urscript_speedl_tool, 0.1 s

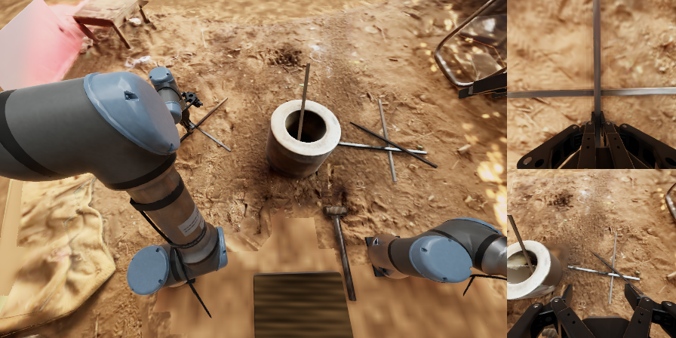R 565 321 350, -4 87 49, 100 2 4, 87. L -312 729 529, 0 100 0, 79 0 -62, 10. Camera 749, 1 91 40, 100 -1 0

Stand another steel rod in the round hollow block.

speedl(in_tool([0.000, 0.000, 0.000, 0.00, 0.00, 0.00]), a=5) # right
rq_move(1) # right
speedl(in_tool([0.045, 0.045, -0.193, -0.02, 0.15, -0.11]), a=5) # left
rq_move(255) # left
